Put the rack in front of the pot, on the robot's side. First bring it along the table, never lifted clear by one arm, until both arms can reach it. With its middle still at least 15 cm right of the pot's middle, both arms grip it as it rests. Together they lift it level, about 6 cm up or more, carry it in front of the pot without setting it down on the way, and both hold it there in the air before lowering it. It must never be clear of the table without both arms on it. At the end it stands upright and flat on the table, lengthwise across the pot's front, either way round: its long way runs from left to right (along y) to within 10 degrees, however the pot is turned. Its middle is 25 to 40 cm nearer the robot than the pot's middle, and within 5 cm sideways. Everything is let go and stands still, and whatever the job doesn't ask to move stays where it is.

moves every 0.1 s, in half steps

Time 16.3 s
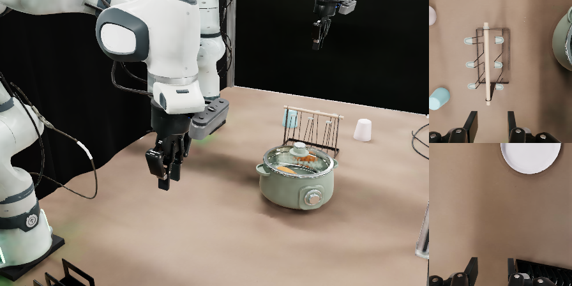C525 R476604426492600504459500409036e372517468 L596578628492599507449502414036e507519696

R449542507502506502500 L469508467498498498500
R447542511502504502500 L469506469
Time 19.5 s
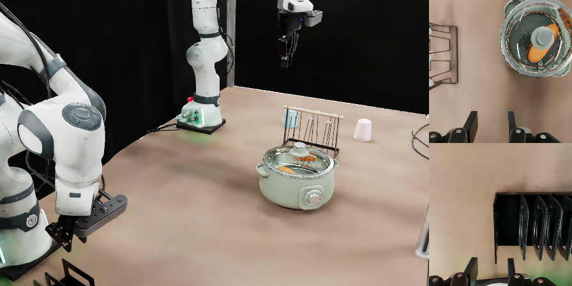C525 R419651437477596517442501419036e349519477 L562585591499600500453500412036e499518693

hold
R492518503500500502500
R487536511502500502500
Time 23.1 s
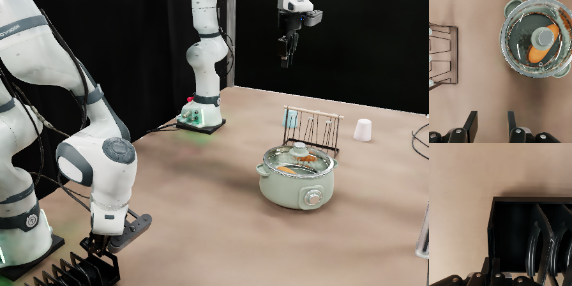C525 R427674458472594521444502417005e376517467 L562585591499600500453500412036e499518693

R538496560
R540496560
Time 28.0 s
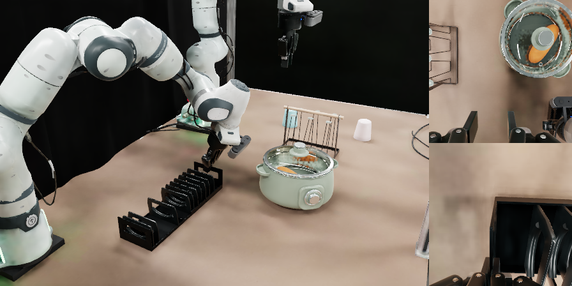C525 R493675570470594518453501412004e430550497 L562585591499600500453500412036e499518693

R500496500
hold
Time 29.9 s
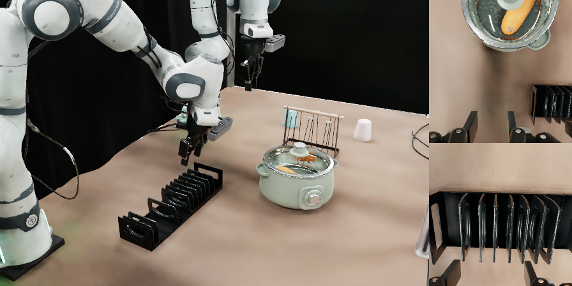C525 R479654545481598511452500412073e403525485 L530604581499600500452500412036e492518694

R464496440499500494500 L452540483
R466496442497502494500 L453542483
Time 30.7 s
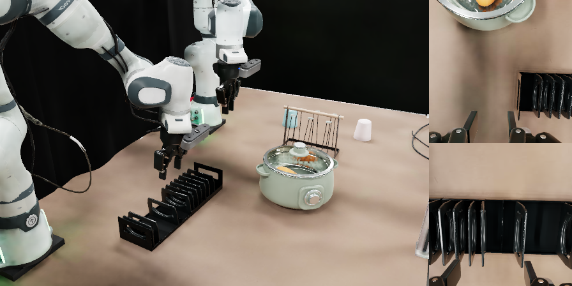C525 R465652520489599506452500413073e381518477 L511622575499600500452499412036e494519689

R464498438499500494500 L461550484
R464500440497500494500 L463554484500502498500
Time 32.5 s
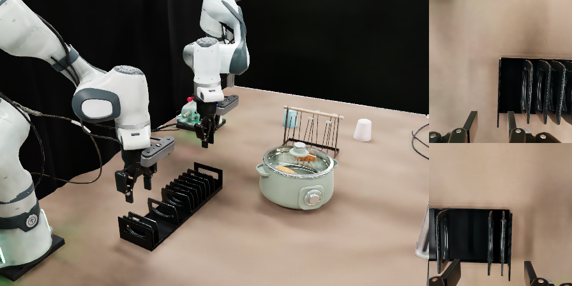C525 R447652489499600500451500413073e350519471 L494651570500600500451500413036e506525673

R495500493 L496508496
R498500496 L498502496
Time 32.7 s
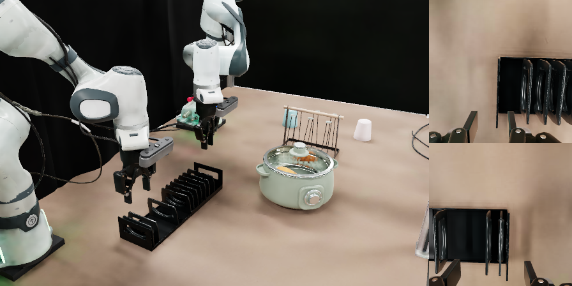C525 R447652488500600500451500413073e349519471 L494651570500600500451500413036e506525673

hold
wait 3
R496520502500502500500 L502520496500502500500
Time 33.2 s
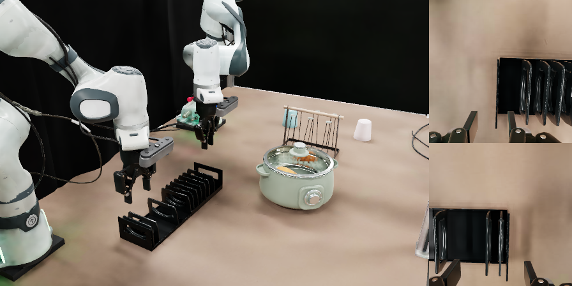C525 R447652488499600500451500413073e349519471 L494652570500600500451500413036e507526672

R492538503 L505540494
R489562505500504498500 L503562492500504502500
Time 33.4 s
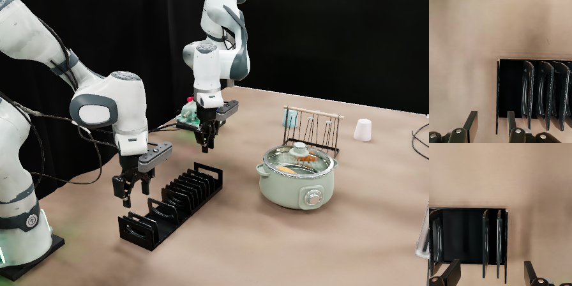C525 R446655488499600500450500413073e351519471 L494655570500600500450500413036e508527671

R493566505500506498500 L505566490
R495564506 L503560492500504500500
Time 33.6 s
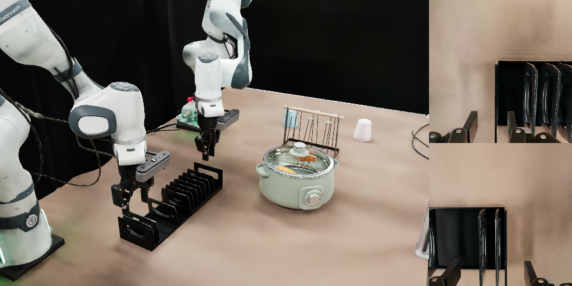C525 R445664489500600500449500414073e359517472 L495664569499600501449500414036e512530666

R500552504 L501548494
R502542502500504500500 L500538496498502500500
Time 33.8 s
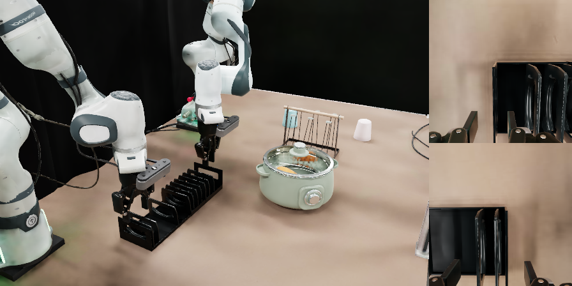C525 R445669489500600500448500415073e366517473 L495668569499600501448500415036e513533663

R502522500 L502520496
R502518502 L502518498
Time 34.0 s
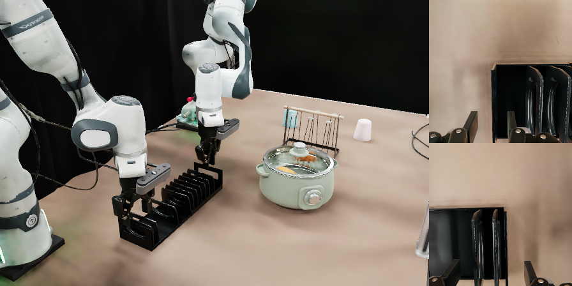C525 R445671489499600500447500415073e370517474 L495670568499600500447500415036e514534661

R502518502 L498518498
R500524500 L498522498
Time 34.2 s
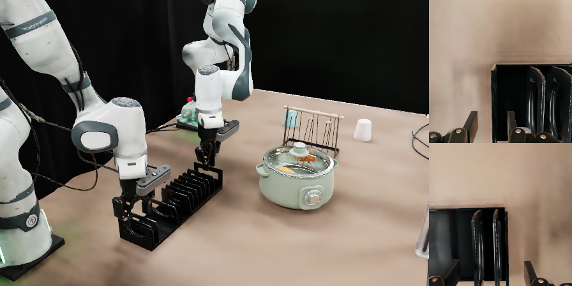C525 R444673489499600500447500415073e372517474 L495672569500600500447500415036e514534661

R502522500 L500520498
R502514500 L502514498
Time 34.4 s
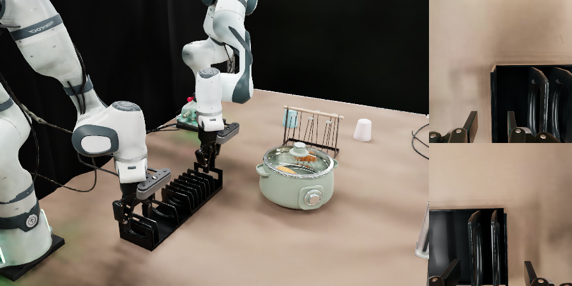C525 R445675489499600500447500415073e375517474 L495674569500600500447500415036e515535659

R502514502 L498512498
R502516500 L498514498
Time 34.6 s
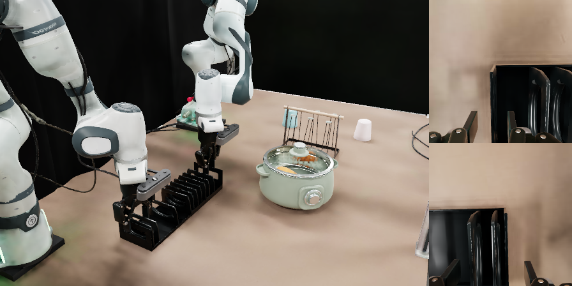C525 R444676489499600500447500415073e377517474 L495676569500600500447500415036e515536659

R502514500 L500514496
R502508502500500498460 L500508496500500500464
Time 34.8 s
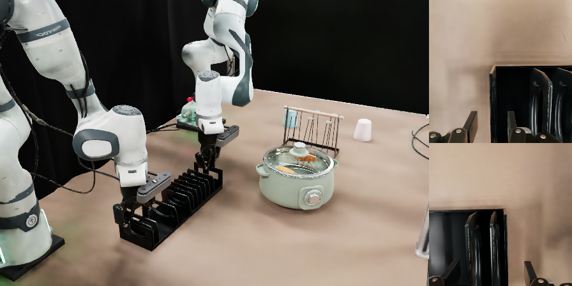C525 R445677489500600500447500415072e379517475 L495677569500600500447500415035e515537658

R502502502500500498460 L500502498500500500464
R500502502500500500460 L500500498500500500466
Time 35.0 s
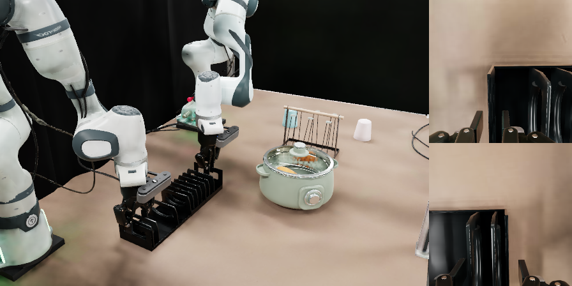C525 R445677489500600500447500415060e379517475 L495677568500600500447500415024e515537658

R500502502500500500460 L502500500500500500476
R500502502500500500460 L500500500500500500485
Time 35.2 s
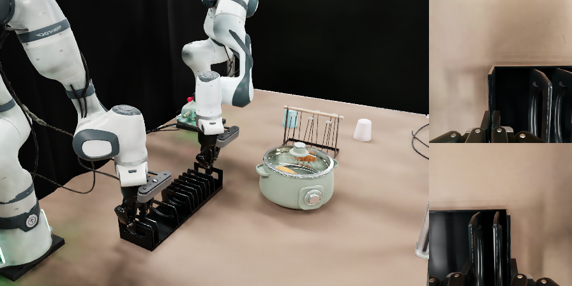C525 R445677489500600500447500415041e379517475 L495677568500600500447500415005e515537658

R498502500500500500460 L500500500500500500495
R498502498500500500460 L500500500500500500495
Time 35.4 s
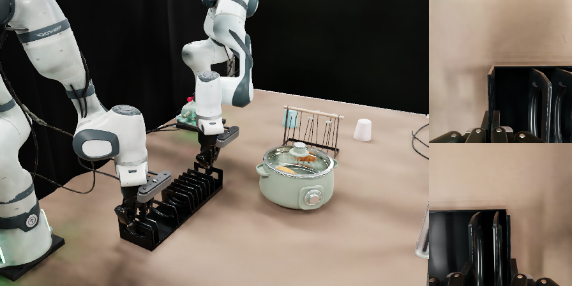C525 R445677489500600500447500415041e379517475 L495677568500600500447500415004e515537658

R498502498500500500460 L500500500500500500495
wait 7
R498492500 L500490500
R498482500 L500480500
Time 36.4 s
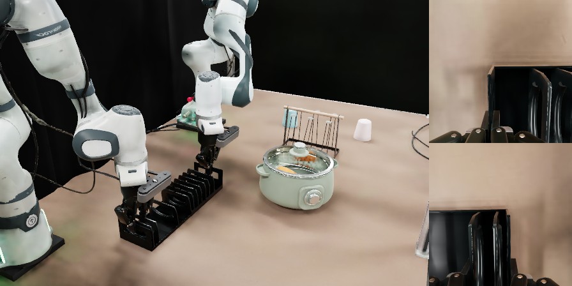C525 R445677489500600500447500415041e378517475 L495677568500600500447500415004e515537658

R498462500 L500460502
R498450500 L502448502
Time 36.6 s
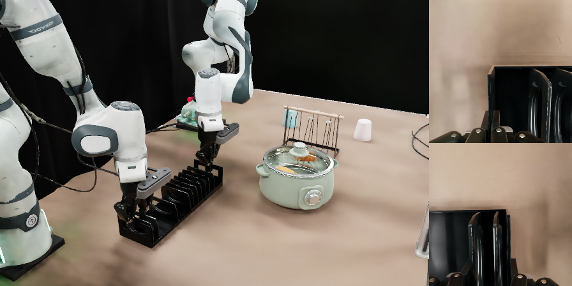C525 R445673489501600500447500415041e372517474 L495673568500600500447500415004e514535660

R500438504 L501436506
R501434508 L503432510
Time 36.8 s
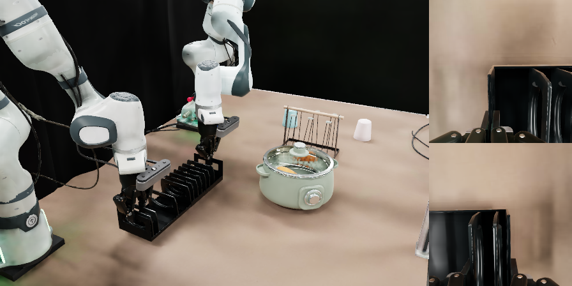C525 R445667489501600500447500415041e364517473 L495666568500600500447500415004e512532664

R512436523 L511436527
R520444536 L518444540
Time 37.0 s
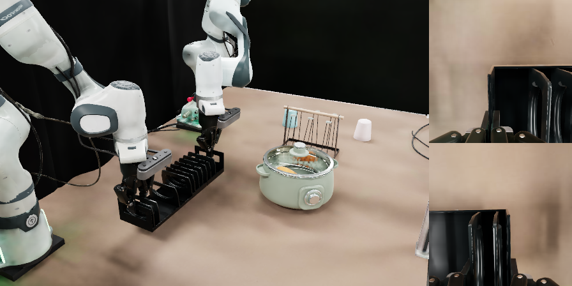C525 R447661492501600500448501415041e358517473 L496660571500600500448500415004e510528669

R529464551 L524466557
R532476556500498502490 L526478563500498500495
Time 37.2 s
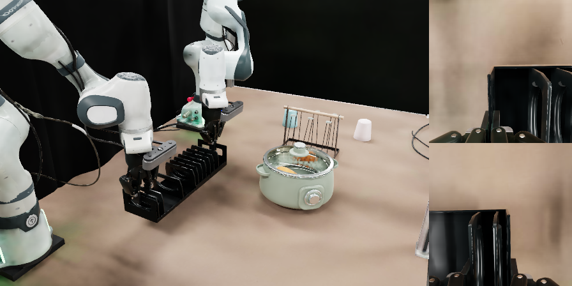C525 R450657497501600500448501415041e359517473 L499657576500600500448500415004e506524675

R536490558 L527492567
R536496558500498502490 L527496565500498502495
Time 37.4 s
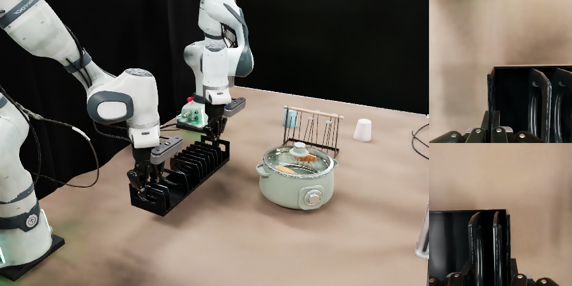C525 R453657503500600500449500414041e364517474 L502656583500600500449500414004e502522680

R536498558 L530498563500498502495
R536496556500498500490 L528498563
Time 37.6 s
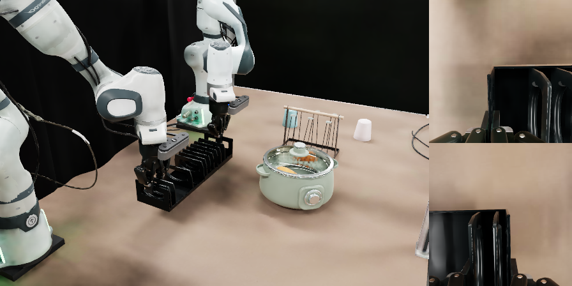C525 R457657509500600501449500414041e369517476 L505656590499600501449500414004e498520685

R536496556 L528496563498496500495
R536496556500498500490 L528498563
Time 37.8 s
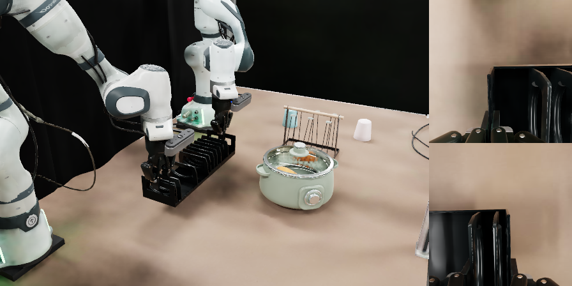C525 R460657514500600501450501413041e373517477 L507656594499600501450500413004e494519688

R538496558 L532498564
R538496556498498500490 L532500564500498500495
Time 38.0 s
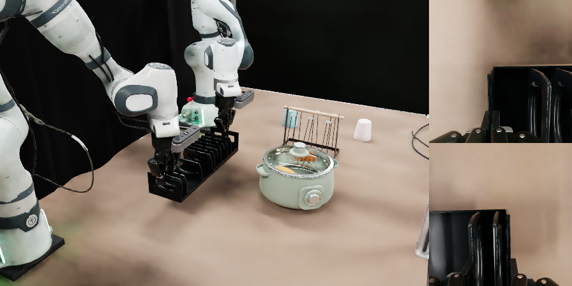C525 R464657521500600501451501413041e380518479 L511656602499600500451500413004e489518694

R538494556 L530498563
R536494556498498500490 L528498563
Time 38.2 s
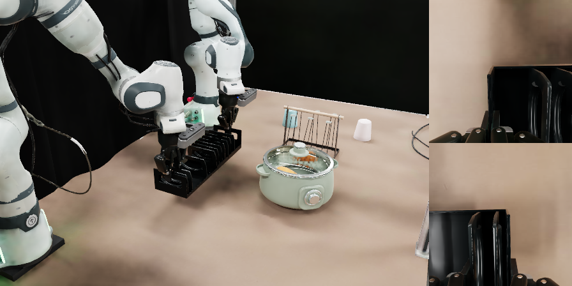C525 R467657526500600501452501412041e384518480 L513656607500600501451500413004e486518697

R536494558 L530498563498498500495
R538494556500498502490 L528498563
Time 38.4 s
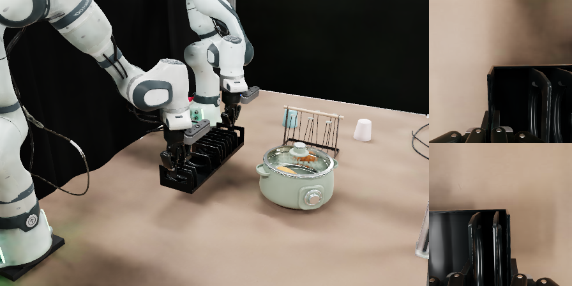C525 R471657532500600501452501412041e389520481 L516656614500600500452500412004e482518701

R523494533 L516498538
R519494528 L515498532500498500495
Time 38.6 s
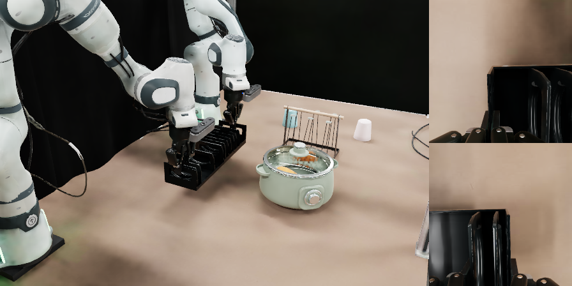C525 R474657537499600501453501412041e394521483 L519656619500600500452500412004e479518705

R517494528498500500490 L515498532
R524494537 L520498542
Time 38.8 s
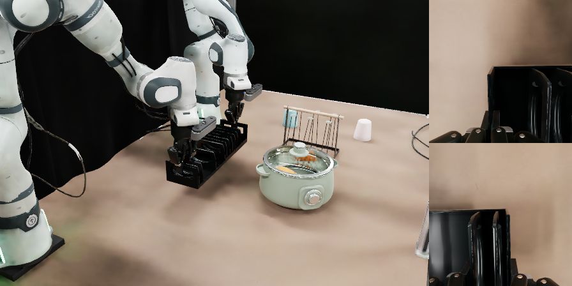C525 R476657541499600501453501412041e396522483 L521656623500600501453500412004e478518706

R518494522 L511498527
R511494513498498500490 L506498517
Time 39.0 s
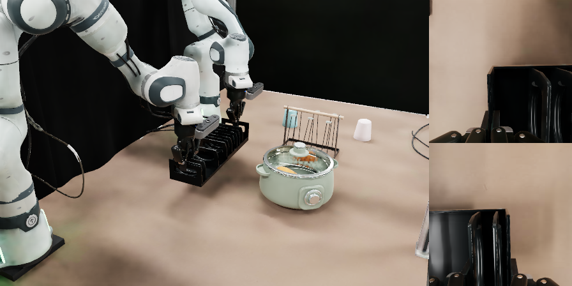C525 R478657543499600501454501411041e398523484 L522656625500600501453501412004e477518708

R509494513 L506498517
R512494517 L510498521498498500495
